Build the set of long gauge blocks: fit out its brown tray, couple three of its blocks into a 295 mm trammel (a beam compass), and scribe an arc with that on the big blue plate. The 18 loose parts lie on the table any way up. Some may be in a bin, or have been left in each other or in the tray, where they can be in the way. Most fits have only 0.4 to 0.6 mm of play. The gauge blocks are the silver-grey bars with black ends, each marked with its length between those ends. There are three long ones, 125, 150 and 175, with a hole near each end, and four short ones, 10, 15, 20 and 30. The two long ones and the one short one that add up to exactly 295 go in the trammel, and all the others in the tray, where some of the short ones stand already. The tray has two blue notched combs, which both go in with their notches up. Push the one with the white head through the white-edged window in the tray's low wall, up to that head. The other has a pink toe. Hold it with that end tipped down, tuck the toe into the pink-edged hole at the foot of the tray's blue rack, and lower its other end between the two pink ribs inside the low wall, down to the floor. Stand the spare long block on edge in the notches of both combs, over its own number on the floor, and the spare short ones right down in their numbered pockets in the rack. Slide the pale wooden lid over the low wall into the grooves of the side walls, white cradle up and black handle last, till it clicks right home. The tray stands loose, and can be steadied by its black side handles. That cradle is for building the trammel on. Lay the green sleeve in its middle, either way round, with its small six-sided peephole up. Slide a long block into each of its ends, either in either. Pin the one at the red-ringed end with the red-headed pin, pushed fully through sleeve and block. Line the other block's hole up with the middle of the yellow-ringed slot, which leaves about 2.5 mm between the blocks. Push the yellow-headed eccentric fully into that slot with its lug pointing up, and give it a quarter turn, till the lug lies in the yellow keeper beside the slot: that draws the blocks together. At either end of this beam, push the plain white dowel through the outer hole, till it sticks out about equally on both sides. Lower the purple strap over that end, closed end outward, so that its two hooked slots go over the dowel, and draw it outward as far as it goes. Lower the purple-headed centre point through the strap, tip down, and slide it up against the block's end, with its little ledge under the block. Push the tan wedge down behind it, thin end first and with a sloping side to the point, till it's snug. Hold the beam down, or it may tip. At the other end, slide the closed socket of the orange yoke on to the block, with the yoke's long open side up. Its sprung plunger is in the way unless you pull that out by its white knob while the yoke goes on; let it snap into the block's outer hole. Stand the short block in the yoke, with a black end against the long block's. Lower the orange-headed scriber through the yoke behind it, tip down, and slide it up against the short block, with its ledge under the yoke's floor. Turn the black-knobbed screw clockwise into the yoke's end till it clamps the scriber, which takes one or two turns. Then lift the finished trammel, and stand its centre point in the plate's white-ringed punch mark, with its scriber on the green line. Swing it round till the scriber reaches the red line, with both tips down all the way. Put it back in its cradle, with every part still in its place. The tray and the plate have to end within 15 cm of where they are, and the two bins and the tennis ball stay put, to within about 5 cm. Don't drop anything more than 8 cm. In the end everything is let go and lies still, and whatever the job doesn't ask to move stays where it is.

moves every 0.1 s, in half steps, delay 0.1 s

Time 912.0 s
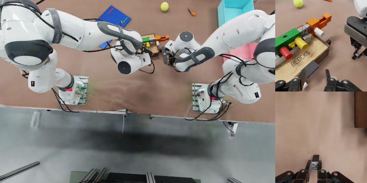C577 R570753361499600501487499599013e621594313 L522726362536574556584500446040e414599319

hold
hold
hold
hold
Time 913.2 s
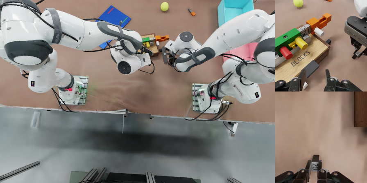C577 R570753361500600501487499599013e622594313 L522726362536574556584500446040e414599319

hold
hold
hold
R498474500
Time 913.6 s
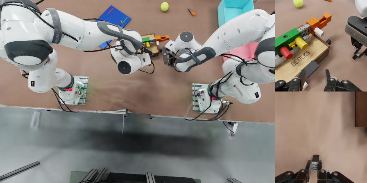C577 R570753361500600501488499599014e623594313 L522726362536574556584500446040e414599319

R498448500
R491418521498500500490e649492553
R478392541492500502490e659496553
R465382584490500505490
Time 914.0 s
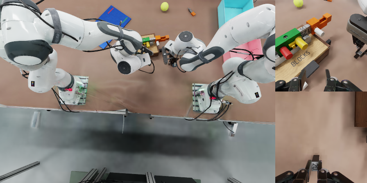C577 R570749361502600501486499599014e630593317 L522726362536574556584500446040e414599319

R459384619490498505490
R460396639494494500490
R460408643496492496490
R454414641498492492490
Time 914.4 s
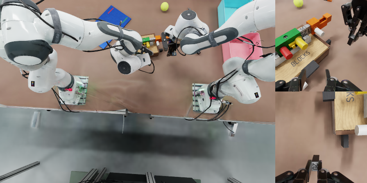C577 R564732373496600492485507599014e643594322 L522726362536574556584500446040e414599319

R452418643499490488490
R460432637507490484490
R471446626513490477490
R484466603517492475490
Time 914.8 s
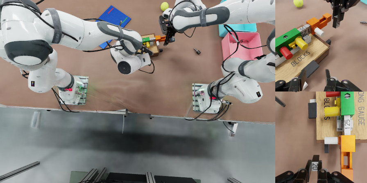C577 R556719388490598483482515597014e632594319 L522726362536574556584500446040e414599319

R495482580511494477490
R502488568507496482490
R507490554505498486490
R509498546503500488490
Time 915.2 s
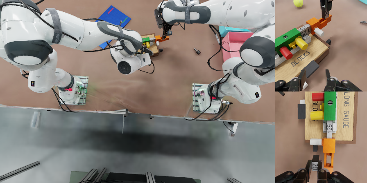C577 R553716397496599487479512597014e615596313 L522726362536574556584500446040e414599319

R506508538503500490490
R506516534503498490490
R506520536503498490490
R506522536503498490490
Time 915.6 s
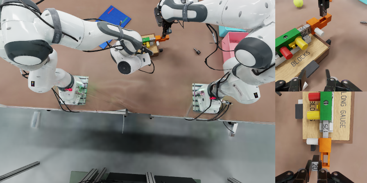C577 R553716399496599486479513597014e612598313 L522726362536574556584500446040e414599319

R506524538503500490490
R508518536505500488490
R508514532505500488490
R508508530505500490490
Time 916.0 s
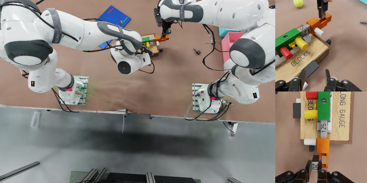C577 R553718400496599486479513597014e609599314 L522726362536574556584500446040e414599319

R506506528503500490490
R508504528504500492490
R508504528504500492490
R507506524504500492490
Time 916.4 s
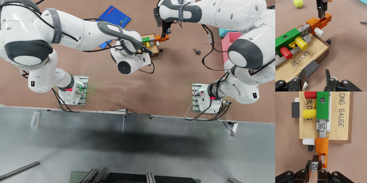C577 R553718401497599486479513597014e607600314 L522726362536574556584500446040e414599319

R507508516504500492490
R504508508502498494490
R502504502
R500500500
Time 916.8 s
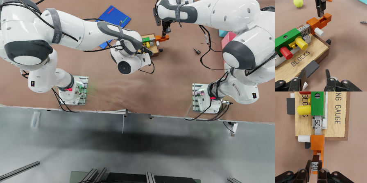C577 R553719403501599488479512597014e604601314 L522726362536574556584500446040e414599319

hold
R500494498
R500494498
R500496496
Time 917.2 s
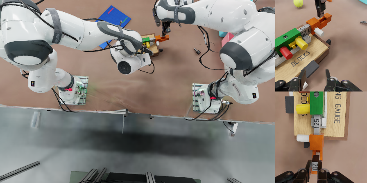C577 R553720404502599488479512597014e603602313 L522726362536574556584500446040e414599319

R498496494
R498496492
R498496492
R498496492
R498496494
R500498494
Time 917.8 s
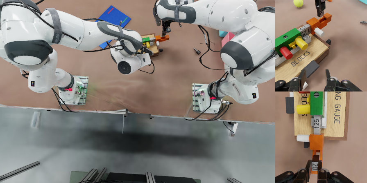C577 R553719404501599488479512597014e603602314 L522726362536574556584500446040e414599319

R502500496
R502504496
R504504498
R504506498
